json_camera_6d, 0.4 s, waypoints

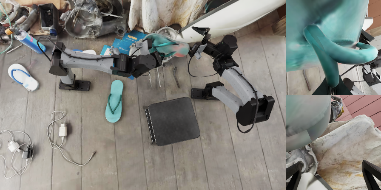R 245 -302 719, -80 -56 21, 22 -60 -77, 97. L 95 -198 676, 69 -52 50, 56 -4 -83, 4. Camera 890, 0 -19 -98
{"right": {"position": [0.245, -0.302, 0.719], "rotation": [-0.555, 0.573, -0.603, 0.217, -0.600, -0.770], "gripper": 0.097}, "left": {"position": [0.095, -0.198, 0.676], "rotation": [-0.450, -0.854, -0.261, 0.561, -0.043, -0.827], "gripper": 0.004}}

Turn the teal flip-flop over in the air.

{"right": {"position": [0.245, -0.298, 0.727], "rotation": [-0.549, 0.579, -0.602, 0.197, -0.611, -0.767], "gripper": 0.098}, "left": {"position": [0.071, -0.236, 0.676], "rotation": [-0.561, -0.757, -0.336, 0.587, -0.077, -0.806], "gripper": 0.000}}
